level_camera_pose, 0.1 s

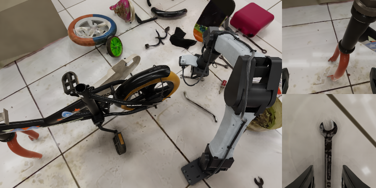R 255 664 413, -17 99 2, 15 0 99, 33. L -406 398 -19, -37 54 75, 89 0 45, 98. Camera 702, 0 91 42, 100 0 0
R564666353483599502515500599033 L399600245463554575589500545098

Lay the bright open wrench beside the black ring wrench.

R565667353483599502515501599034
